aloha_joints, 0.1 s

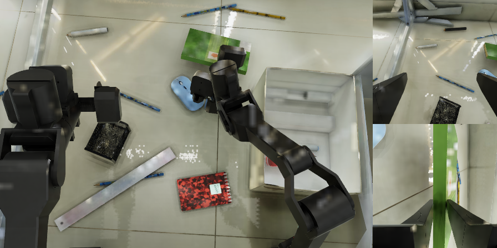R joints 23 113 63 12 19 -67, 490 -84 73, 81 -1 -58, 58 -15 80, 14. L joints 0 69 73 -45 0 0, 348 232 291, 76 1 -65, 1 -100 -1, 86. Camera 109 53 883, 27 -5 -96, -2 -100 5
[0.005, 1.203, 1.281, -0.785, -0.005, 0.002, 1.00, 0.402, 1.978, 1.100, 0.211, 0.335, -1.174, 0.16]

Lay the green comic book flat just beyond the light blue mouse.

[0.005, 1.203, 1.281, -0.785, -0.005, 0.002, 1.00, 0.399, 2.008, 1.113, 0.184, 0.316, -1.156, 0.00]
